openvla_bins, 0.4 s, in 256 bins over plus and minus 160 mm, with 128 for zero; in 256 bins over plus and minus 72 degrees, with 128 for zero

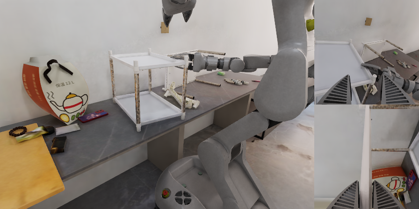R 88 -246 1035, -98 -11 19, -3 92 39, 28. L 73 -320 708, 6 3 100, 97 -24 -5, 64. Camera 503, 0 -92 -39

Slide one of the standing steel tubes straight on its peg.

128 130 128 128 127 128 116 128 128 128 128 128 128 137
